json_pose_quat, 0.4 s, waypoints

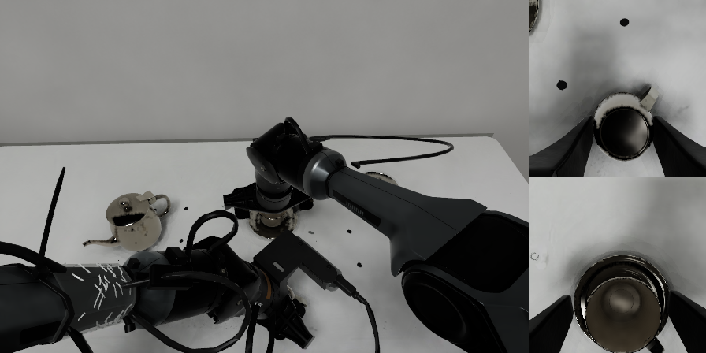R 473 -12 35, 33 4 -94, 13 -99 1, 81. L 300 -16 22, 25 -27 -93, -73 -68 0, 53. Camera 86 -3 538, 68 0 -73, -2 -100 -2
{"right": {"position": [0.473, -0.012, 0.035], "rotation": [0.008, -0.984, -0.066, -0.167], "gripper": 0.081}, "left": {"position": [0.300, -0.016, 0.022], "rotation": [0.074, 0.900, -0.393, 0.172], "gripper": 0.053}}

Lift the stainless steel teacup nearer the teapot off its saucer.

{"right": {"position": [0.475, -0.014, 0.035], "rotation": [0.009, -0.984, -0.063, -0.167], "gripper": 0.038}, "left": {"rotation": [0.073, 0.900, -0.391, 0.175], "gripper": 0.034}}
